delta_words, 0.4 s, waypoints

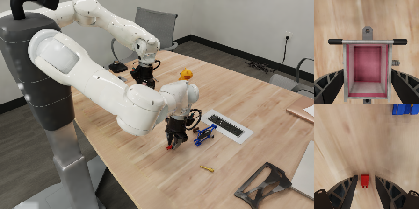R 59 736 721, -15 99 -9, 47 -1 -88, 31. L -67 667 1031, -12 99 -9, -57 0 82, 70. Camera 752, 0 58 81, 100 0 0

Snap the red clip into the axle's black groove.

R down 1 tipaway 0 close 31 L right 0 tipaway 0 close 41
